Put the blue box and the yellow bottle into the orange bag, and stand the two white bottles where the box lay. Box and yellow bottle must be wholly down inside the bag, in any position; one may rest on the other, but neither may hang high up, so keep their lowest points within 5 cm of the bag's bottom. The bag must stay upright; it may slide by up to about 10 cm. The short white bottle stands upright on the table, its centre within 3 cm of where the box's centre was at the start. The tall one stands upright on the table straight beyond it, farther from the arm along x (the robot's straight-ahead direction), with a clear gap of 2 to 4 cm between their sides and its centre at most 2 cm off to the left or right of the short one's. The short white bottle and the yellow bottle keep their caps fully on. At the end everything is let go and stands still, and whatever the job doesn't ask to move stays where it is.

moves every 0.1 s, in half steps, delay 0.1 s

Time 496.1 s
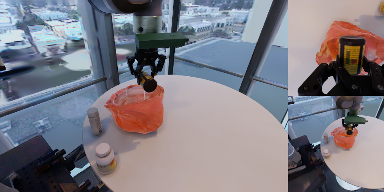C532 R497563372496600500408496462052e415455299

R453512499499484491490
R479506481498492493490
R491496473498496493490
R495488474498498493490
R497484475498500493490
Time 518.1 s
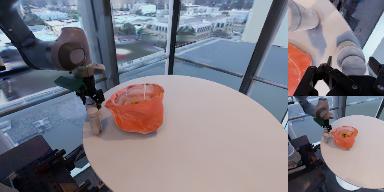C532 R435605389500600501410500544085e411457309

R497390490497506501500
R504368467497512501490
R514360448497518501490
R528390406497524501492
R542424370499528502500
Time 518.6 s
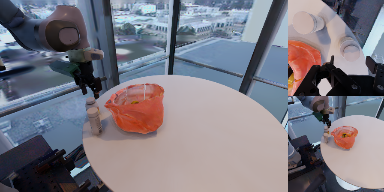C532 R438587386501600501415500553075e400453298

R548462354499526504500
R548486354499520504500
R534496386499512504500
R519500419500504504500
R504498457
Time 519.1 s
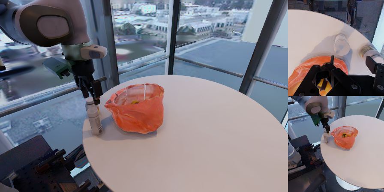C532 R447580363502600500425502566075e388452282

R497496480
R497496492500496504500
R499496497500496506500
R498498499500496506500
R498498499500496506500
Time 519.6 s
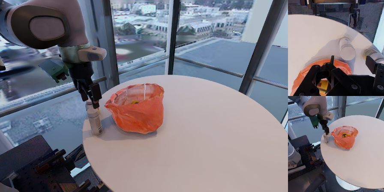C532 R448580359502600500426501567075e385452279

hold
hold
R501496503
R500496504
R500498504
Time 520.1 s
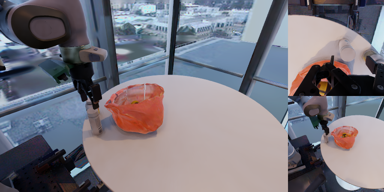C532 R447580359500600500425500566075e385452279

hold
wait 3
R499516502
R501530503
R501554503
R502576505
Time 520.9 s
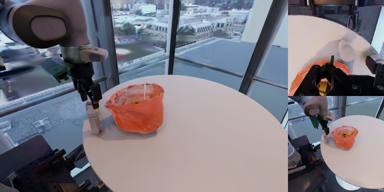C532 R447581359499600500425500566075e386452280

R503586503
R501586503
R502574501
R504562501
R504546501
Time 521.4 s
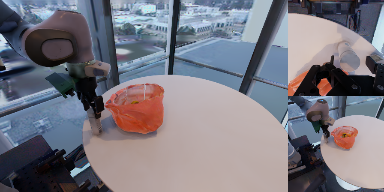C532 R447593359497600500425498566075e394452288

R504534500500500494500
R504522500500500494500
R504514500500502494500
R504510500500502494500
R504508500500502494500
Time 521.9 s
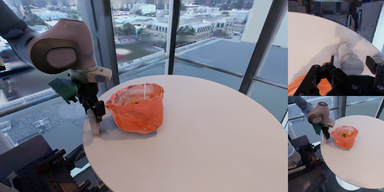C532 R447597359497600500424498565075e398452292

R504508501500502494460
R504508501500502494460
R501508498500502494460
R499508497500502496460
R499504497501500498460
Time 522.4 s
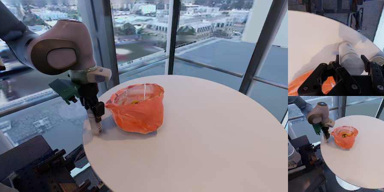C532 R448598360499600500425499566049e398452292

R501502498500500500460
R499502497500500500460
R499502497500500500460
R499502497500500500460
hold
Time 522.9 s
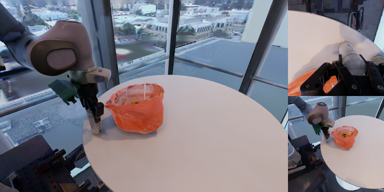C532 R448598360500600500425500566042e398452292

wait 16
R499490497
R499480497
R499448497
R499414497
R499374497
R499344502
R495322507
R489310511506498502490
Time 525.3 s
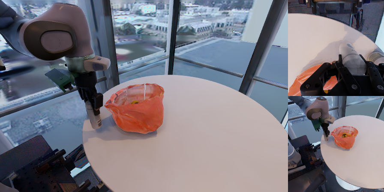C532 R449586359501600498426503567042e390452285

R483318528507496505490
R478328545506494507490
R477370577505494508490
R477406603505494510490
R478460633502496511490
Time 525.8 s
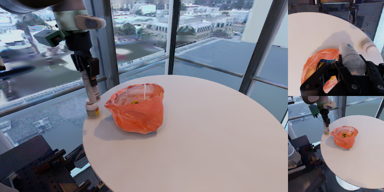C532 R451560363505600499426504567042e378454274

R478500655499498513490
R480538668499498514490
R486558675499498513490
R493570656498498510490
R496574636499498508490
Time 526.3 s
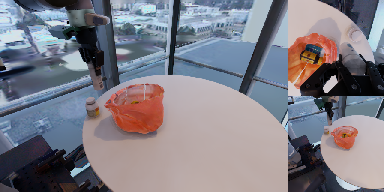C532 R448561388503600500425502566042e392452289

R498560598500498506490
R497542568
R497516542
R495494528
R494482521
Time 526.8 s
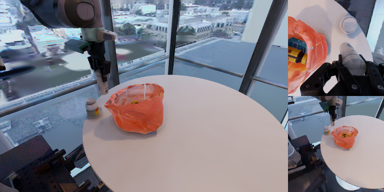C532 R449574400500600499425500566042e406454303

R493478519
R492478516
R492480514
R494482510
R497488503
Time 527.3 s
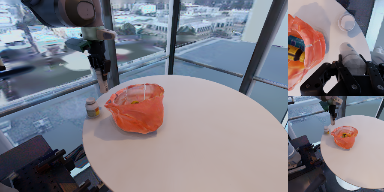C532 R448573403500600501425500566042e407454304

R499492497
R500496494
R502498494
R502500494
hold
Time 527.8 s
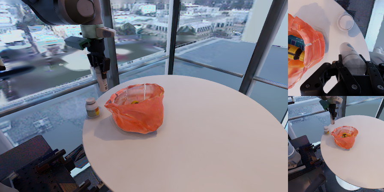C532 R448571403500600500425500566042e406454304

hold
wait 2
R498514499
R498530499
R498558499
R500584500
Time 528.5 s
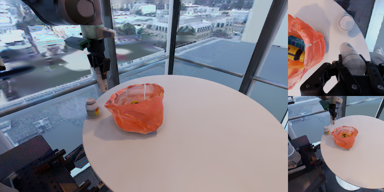C532 R448572403499600499424500566042e407455304

R503598503
R502602505
R502592507
R501582509
R501568509
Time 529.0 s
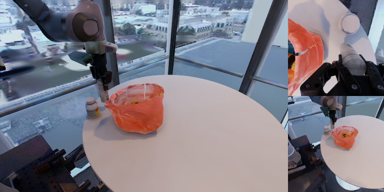C532 R448587402499600498424501565042e413457310

R501560509
R499550508
R500542506
R500532506
R500526506
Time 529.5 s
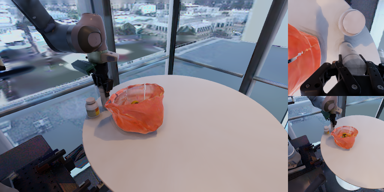C532 R448596402499600498424501565042e417460314

R500518504
R499514504
R499512504
R499510504
R499510504
R499510504
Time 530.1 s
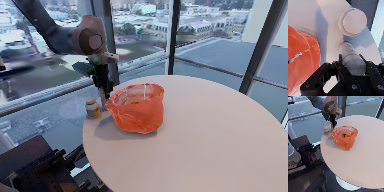C532 R448598402499600498424501565042e418461315

R499510502
R499508502
R500506500
R498504499
R499504497
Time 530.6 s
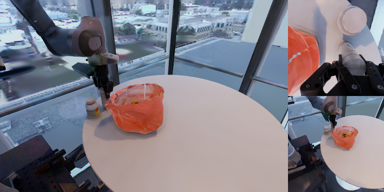C532 R448598403500600500424500566042e418461315

R499504497
R499504497
R499504497
R499504497
R499504497
R499504497
R499504497500500500528
R499504497500500500528
R499504497500500500528
R500502500500500500521
R501496503500500500512
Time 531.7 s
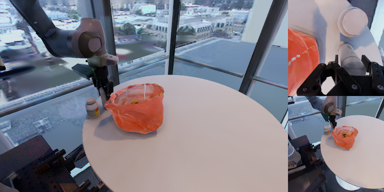C532 R448599402500600500424500566062e418461316

R503492503
R503492503
R503492503
R503492503
R503494503
R502494501
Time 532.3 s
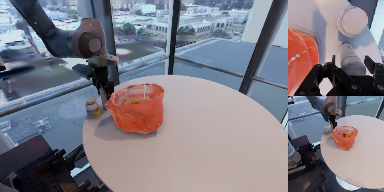C532 R448599403500600500425500566069e418461316

hold
hold
R500482496
R500466496
R498424495
R495388496
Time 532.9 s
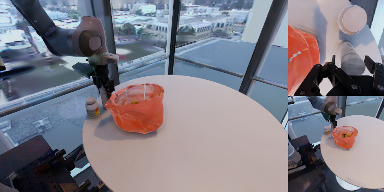C532 R449597403501600500425500566069e417460314

R491366496
R487358495
R486386492
R486418492500496504500
R485460494500496506500
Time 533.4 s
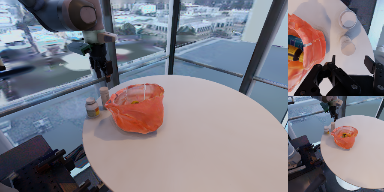C532 R450575403503600500426502567069e408455306

R484486496500496506500
R486502499499494508500
R486504499499494508500
R487504501499494508500
R487504501502496507500
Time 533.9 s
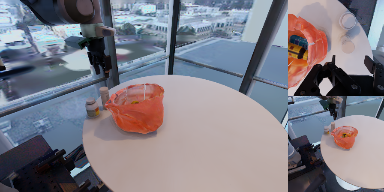C532 R449571402503600500426502567069e406454303

R490504503500496506500
R495504502
hold
hold
R503502503
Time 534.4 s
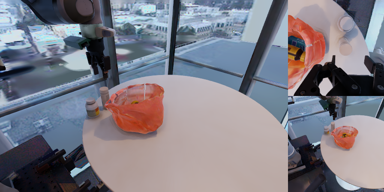C532 R448571402500600500425500566069e406454303

R503502503
hold
hold
hold
hold
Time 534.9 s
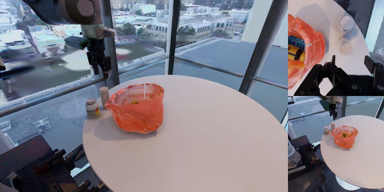C532 R448571403499600499425500566069e406454304

hold
hold
hold
hold
hold
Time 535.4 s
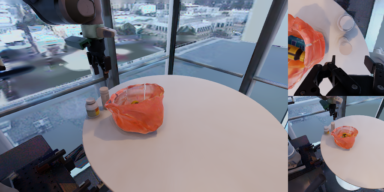C532 R448571403499600499425500566069e407454304

hold
hold
hold
hold
hold
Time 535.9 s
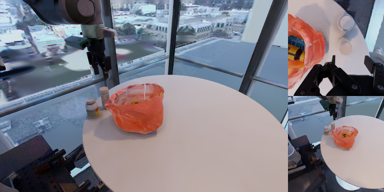C532 R448571403499600499425500566069e407454304

hold
hold
hold
hold
hold
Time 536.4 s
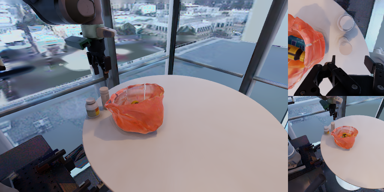C532 R448571403499600499425500566069e407454304

done
